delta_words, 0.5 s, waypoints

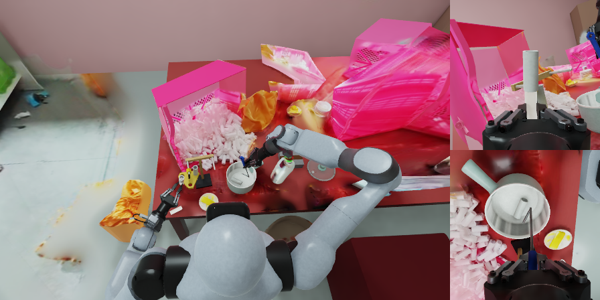R 98 1027 605, -54 84 2, -8 -3 -100, 15. L -205 1057 531, 45 -1 89, 86 26 -43, 16. Camera 1256, 0 83 56, 100 0 0

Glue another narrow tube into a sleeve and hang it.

R right 0 close 15 L left 26 down 3 away 13 tipnear 9 cw 1 tipright 24 close 16
